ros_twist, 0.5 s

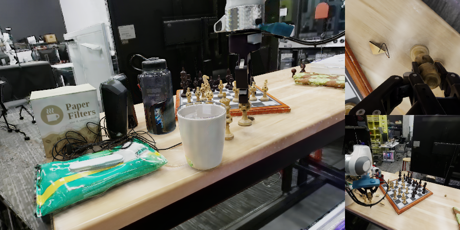R 331 139 100, -2 1 -100, -59 81 2, 28. Camera -72 584 266, 83 -46 -33, -51 -85 -9

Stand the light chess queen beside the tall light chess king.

twist: {linear: {x: -0.001, y: 0.001, z: -0.029}, angular: {x: -0.01, y: 0.00, z: -0.01}}
gripper: {position: 0.000}
